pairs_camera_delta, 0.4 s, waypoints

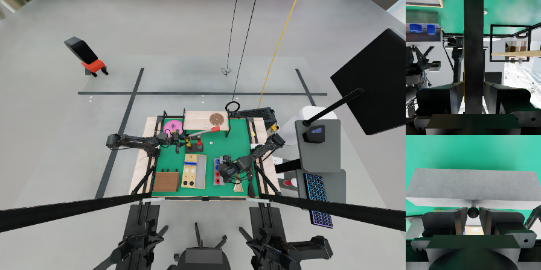R 149 265 867, -37 35 86, -5 91 -40, 18. L -123 48 892, 98 0 21, -9 -91 41, 25. Camera 1024, 0 -41 -91

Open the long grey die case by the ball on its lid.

R: position x=+56 y=+9 z=+12 rotation rx=+0.5 ry=-6.9 rz=+3.1 grip=-13 | L: position x=+0 y=+0 z=+0 rotation rx=-0.3 ry=+0.3 rz=+0.1 grip=-13
